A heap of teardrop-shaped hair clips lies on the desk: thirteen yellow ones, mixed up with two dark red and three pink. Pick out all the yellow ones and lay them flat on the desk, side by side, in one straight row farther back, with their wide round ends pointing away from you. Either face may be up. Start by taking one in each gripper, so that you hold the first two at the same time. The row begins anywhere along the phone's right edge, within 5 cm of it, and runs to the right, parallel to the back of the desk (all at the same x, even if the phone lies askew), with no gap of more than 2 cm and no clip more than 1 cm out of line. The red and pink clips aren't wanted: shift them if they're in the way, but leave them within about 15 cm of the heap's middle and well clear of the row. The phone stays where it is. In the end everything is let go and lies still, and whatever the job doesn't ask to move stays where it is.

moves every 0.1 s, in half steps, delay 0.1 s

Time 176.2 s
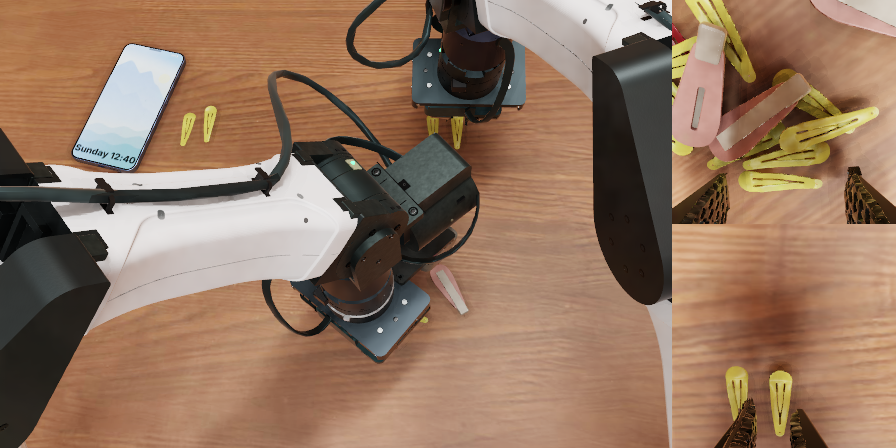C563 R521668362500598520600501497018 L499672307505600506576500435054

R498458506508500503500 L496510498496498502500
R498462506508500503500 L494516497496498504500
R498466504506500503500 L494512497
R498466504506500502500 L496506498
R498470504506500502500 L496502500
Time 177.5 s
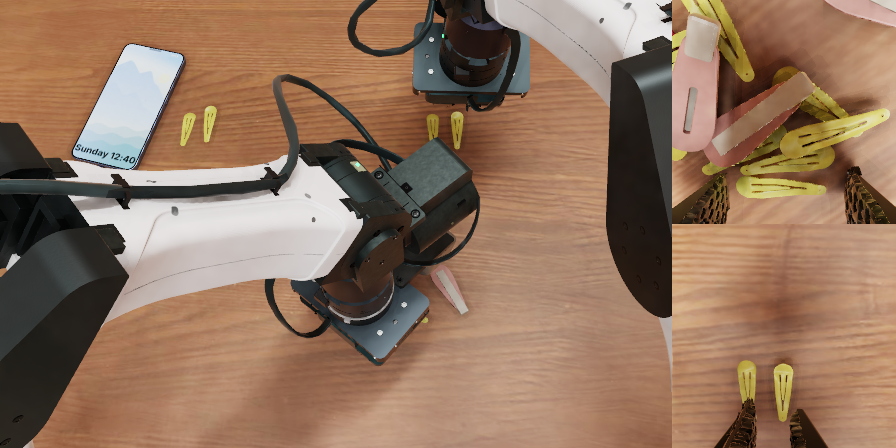C563 R521663363498597523600503497018 L498674306504600504576500435054

hold
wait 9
L498502498498500502483
L498502498498500500483
L498502498500500502492
L498502498500500502494
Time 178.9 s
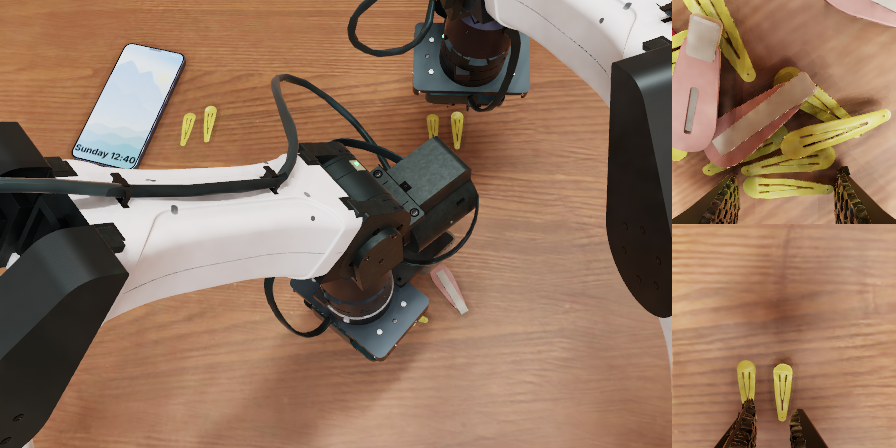C563 R521663363498597523600502497018 L498674306504600504576499435044

L498502498500500502494
L498502498500500502494
L504480506504500496504
L511458511509500489500
L513434513513500485500
L515410513516500479500
L517420507514502481500
L514444503511502485500
L510470497505502492500
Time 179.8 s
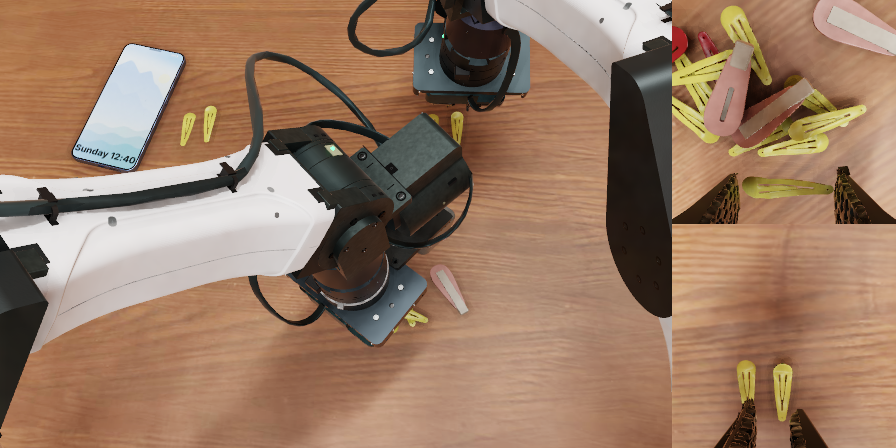C563 R521663363498597523600502497018 L499666309510599510577499436044

L508476495503502494500
L508476495502502494500
L510476495501502492500
L512476497503502492500
L512482497502502494500
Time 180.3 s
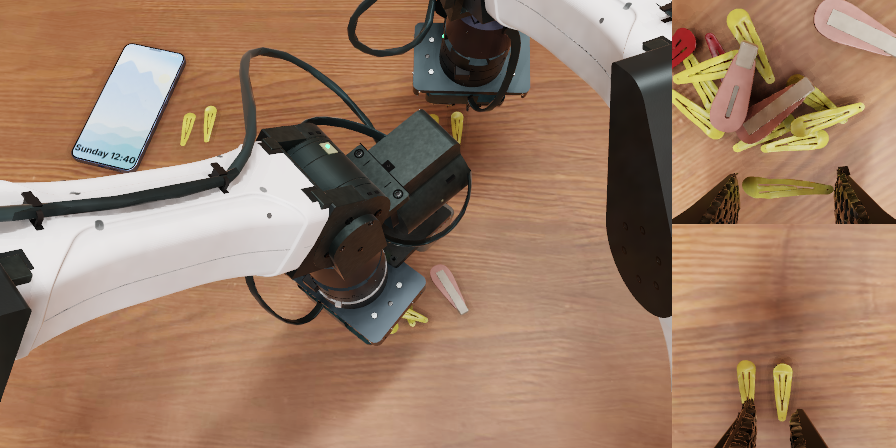C563 R521663363498597523600502497018 L499664309511599511577499436044

L508492495
L504498496
L504500498
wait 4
L488492521500516500500
L471486542498532502500
L461482565500542502500
